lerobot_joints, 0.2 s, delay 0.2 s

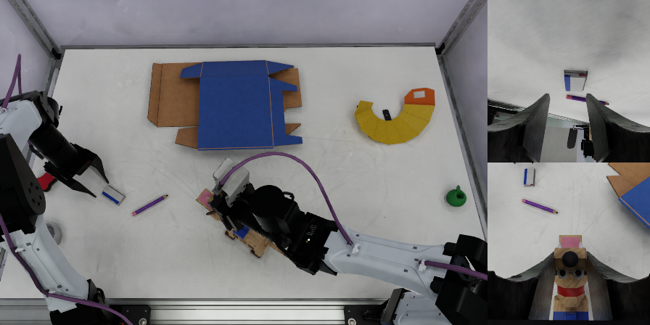R joints 59 86 41 26 5 2, 232 62 144, 55 77 -33, 81 -58 -1, 32. L joints 19 122 88 -71 8 -37, 302 363 38, -21 -21 -96, 83 -56 -6, 41. Camera -25 -3 869, 42 1 -91, 0 -100 -1
{"right_j1.pos": 59.1, "right_j2.pos": 86.1, "right_j3.pos": 41.0, "right_j4.pos": 26.0, "right_j5.pos": 4.8, "right_j6.pos": 2.1, "right_grip.pos": 36, "left_j1.pos": 18.6, "left_j2.pos": 121.5, "left_j3.pos": 87.5, "left_j4.pos": -70.9, "left_j5.pos": 7.5, "left_j6.pos": -36.9, "left_grip.pos": 47}

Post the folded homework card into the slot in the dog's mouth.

{"right_j1.pos": 59.1, "right_j2.pos": 86.1, "right_j3.pos": 41.0, "right_j4.pos": 26.0, "right_j5.pos": 4.8, "right_j6.pos": 2.1, "right_grip.pos": 29, "left_j1.pos": 18.8, "left_j2.pos": 121.1, "left_j3.pos": 87.1, "left_j4.pos": -69.9, "left_j5.pos": 10.4, "left_j6.pos": -35.2, "left_grip.pos": 47}
